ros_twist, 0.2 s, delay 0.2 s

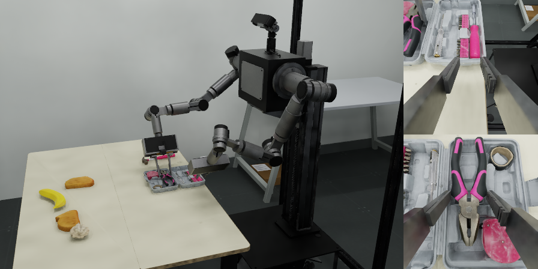R 502 -32 39, 0 55 -83, 100 0 0, 49. L 370 99 63, -1 -71 -71, -100 1 1, 28. Camera 939 1679 872, -32 -88 -34, -94 34 0

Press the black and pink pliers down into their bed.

right_twist: {linear: {x: -0.002, y: -0.002, z: 0.035}, angular: {x: 0.00, y: 0.00, z: 0.00}}
right_gripper: {position: 0.064}
left_twist: {linear: {x: 0.000, y: 0.000, z: 0.000}, angular: {x: 0.00, y: 0.00, z: 0.00}}
left_gripper: {position: 0.028}
